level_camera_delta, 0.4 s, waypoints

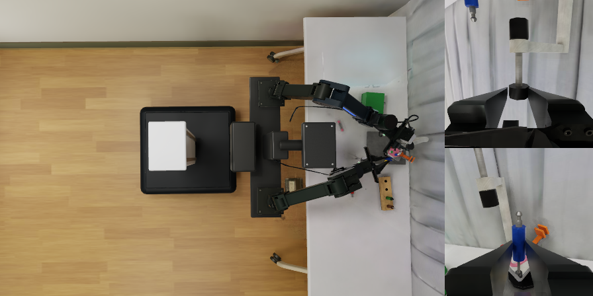R 776 1834 -10, 94 -2 34, 34 13 -93, 17. L 811 1699 45, 80 18 -57, 58 0 82, 30. Camera 1983, 2 100 2, 100 -2 0

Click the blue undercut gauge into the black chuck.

R511506536490492491485 L500500500500500500486
